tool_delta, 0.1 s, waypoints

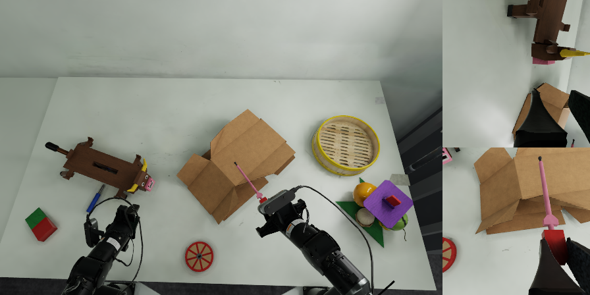R 120 770 179, -35 72 59, 85 -2 53, 21. L -270 817 169, 16 66 73, 14 -75 65, 36. Camera 943, -1 91 43, 100 2 0

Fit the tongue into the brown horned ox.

R539464504512508488479 L499503499501499500501
